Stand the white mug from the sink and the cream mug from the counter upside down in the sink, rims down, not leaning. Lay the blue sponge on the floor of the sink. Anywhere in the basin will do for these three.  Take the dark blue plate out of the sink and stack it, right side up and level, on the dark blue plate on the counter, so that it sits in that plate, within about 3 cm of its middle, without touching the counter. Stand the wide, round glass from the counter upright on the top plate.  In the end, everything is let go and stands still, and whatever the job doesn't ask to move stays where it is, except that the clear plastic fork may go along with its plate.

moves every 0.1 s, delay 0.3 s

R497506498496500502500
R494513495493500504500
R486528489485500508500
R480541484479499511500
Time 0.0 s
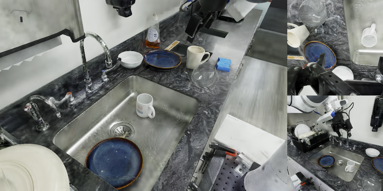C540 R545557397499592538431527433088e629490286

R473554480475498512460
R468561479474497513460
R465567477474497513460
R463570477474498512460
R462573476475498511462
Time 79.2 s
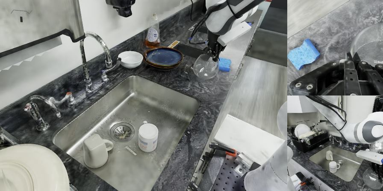C540 R589603444530594514417533456006e600485334

R500492499
R501493499
R501496498
R501500498
R501502498
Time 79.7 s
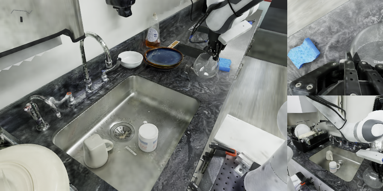C540 R589601444529595515417533455006e600485333

R501503498
R501503498
hold
hold
hold
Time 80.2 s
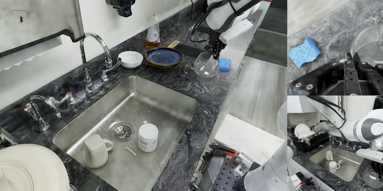C540 R589601444529595515417533455006e600484332

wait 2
R493498508501498500494
R486496515501497500494
R470492531501493500494
R455489546500490500494
R443490559499488500494
R438493566498488499494
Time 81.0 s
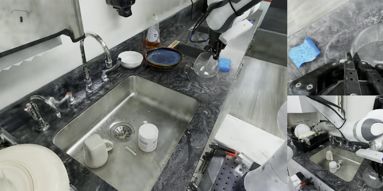C540 R588600445529594516418533454006e599485334

R438498572498488498494
R439502575498488498494
R442507577498488498494
R444511578498489498494
R448517576498490498494
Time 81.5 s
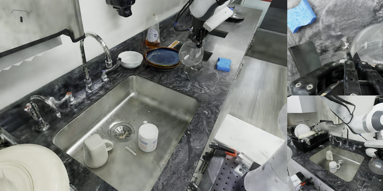C540 R568593462524594522425533443006e597489344

R451522575498490497494
R461528563498493497494
R471532553498495498494
R483533537499497498494
R492531525499499497494
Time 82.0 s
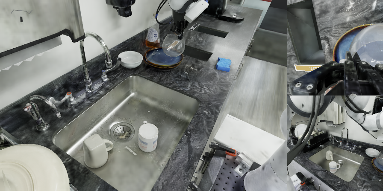C540 R549595484521595525434532432006e591503364

R498525516500500497494
R499519511500500497494
R499513509500500497494
R499509508501500497494
R499508508501500497494
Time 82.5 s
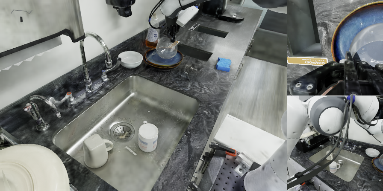C540 R544604493519595524436531429006e587515374

R500508507501500497494
R500508507501500497494
R500508507501500497494
R499508506
R499506504
R500503503
